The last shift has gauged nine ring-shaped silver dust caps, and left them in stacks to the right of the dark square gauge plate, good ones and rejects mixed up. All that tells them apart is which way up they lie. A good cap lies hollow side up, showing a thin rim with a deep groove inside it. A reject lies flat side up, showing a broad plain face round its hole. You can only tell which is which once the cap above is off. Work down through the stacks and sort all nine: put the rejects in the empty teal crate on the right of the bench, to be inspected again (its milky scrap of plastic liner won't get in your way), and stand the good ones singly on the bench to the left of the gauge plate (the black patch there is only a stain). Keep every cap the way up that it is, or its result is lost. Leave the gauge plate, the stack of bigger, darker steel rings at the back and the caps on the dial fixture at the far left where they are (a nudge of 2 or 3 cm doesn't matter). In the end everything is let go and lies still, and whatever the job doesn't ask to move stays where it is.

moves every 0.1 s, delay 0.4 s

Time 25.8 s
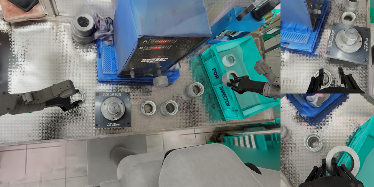C570 R654670312450579535558500581013e683615209 L492674285571566525534500406034e430612191

R550534528500509500490 L569495493501515499500
R544543525500508500490 L569495492501514500500
R530551516500506500490 L568497490500513503500e534547568
R519554510500504500490 L568498490500513504500e543537569
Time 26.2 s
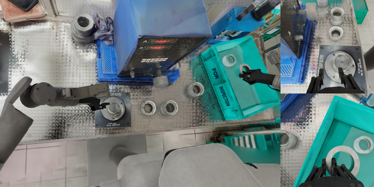C570 R680676327459580544572500569012e684618222 L521674284576564509512500401034e429631211

R508545503 L569499490501512504500
R503534501 L566503489502512507500
R500521501 L565510489502511507500
R500514501 L563516490502511507500
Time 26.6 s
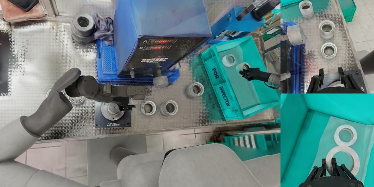C570 R693696335463580548578499563012e682623234 L548674282574568496495499400034e440648236

R500505501500500501523e499507501 L545527492501508506500
R500501501501501501523e500506499 L529534495501505504500
R499499502501501501519 L512523497
L504508496
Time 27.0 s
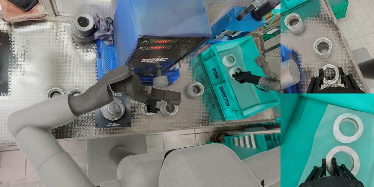C570 R694706335463580547578500562013e681626238 L571677280566574488482500402034e457652257

R499498501
R499498501
R499498501
hold
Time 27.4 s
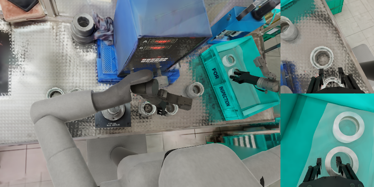C570 R694708335463580547579500562034e681628238 L581687278562577485476500403034e468654264

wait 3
R500487500 L512506495
R501475500 L523513491
R505458496502501500500 L524523488
R507449492502503501500 L519531490
R514446484503504501500 L511529493
R516448480503504501500 L504523495
R516459482503505501500 L500515499
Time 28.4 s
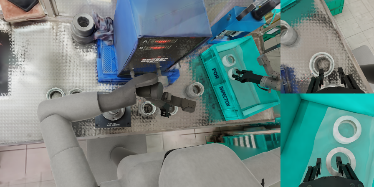C570 R694698335462580547579501562034e682625235 L589692276562577486476501403034e473658265

R512467487503504501500 L499511500
R506483493 L499506501500500500466
R502494498 L499503500500500500466e497495502
L499501500500499500479e497494503
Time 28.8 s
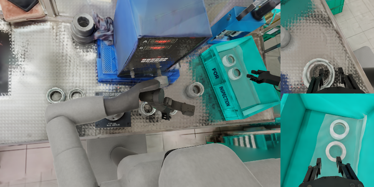C570 R699680329464578552582501557034e684619226 L592701274562577485476501403034e476662263

L498501501500500501489
L498501501500500501488
L498501501500500501488
hold
